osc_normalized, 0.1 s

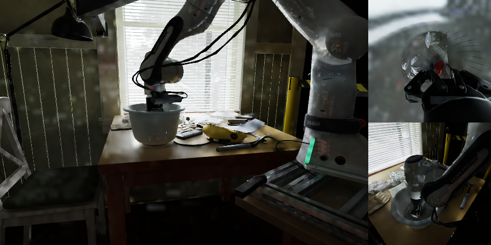R 607 203 46, 0 0 -100, 1 100 0, 45. Camera -257 727 322, 76 -61 -22, -62 -78 1

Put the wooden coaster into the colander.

[-0.002, -0.001, 0.060, 0.000, 0.000, 0.000, -0.01]
